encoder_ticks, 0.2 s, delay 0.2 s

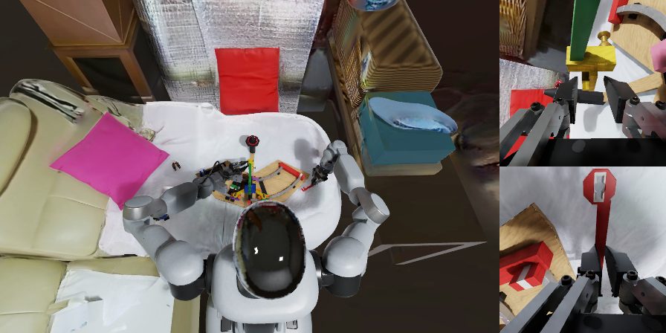R joints -14 54 -22 48 156 -27 81, 509 -325 64, -16 20 -97, -87 -50 4, 10. L joints 6 -49 71 -75 8 -13 -16, 596 43 160, 60 -73 -34, -47 2 -88, 31. Camera -80 34 1396, 47 -1 -88, -2 -100 -1
1890,2661,1798,2599,3825,1739,2965,10,2114,1492,2857,1192,2140,1897,1862,31

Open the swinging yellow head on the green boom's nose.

1890,2661,1798,2599,3825,1739,2965,0,2113,1474,2854,1212,2134,1894,1866,28
